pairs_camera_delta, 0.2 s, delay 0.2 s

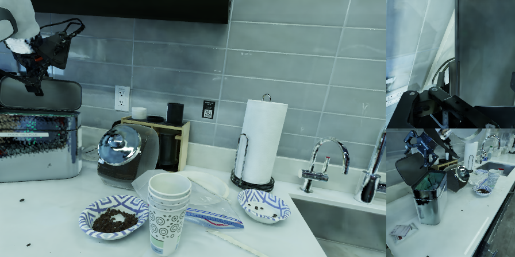R -526 -151 661, -34 51 79, 17 86 -48, 83. Camera 341, 11 -97 -20

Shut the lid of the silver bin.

position x=+9 y=-7 z=-21 rotation rx=+0.0 ry=+0.1 rz=-0.5 grip=-45
